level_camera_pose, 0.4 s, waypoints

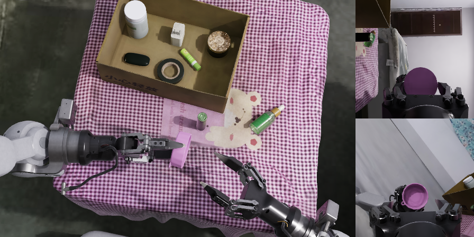R 63 993 214, -82 -23 52, 33 55 76, 88. L 4 985 249, 100 -3 -3, -3 -100 -1, 69. Camera 1172, 0 95 30, 100 0 0
R516748303418477552533555576088 L501746312600497497497400499069

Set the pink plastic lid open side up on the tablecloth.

R515749305417473549528556578088 L502746312600492497492400500055
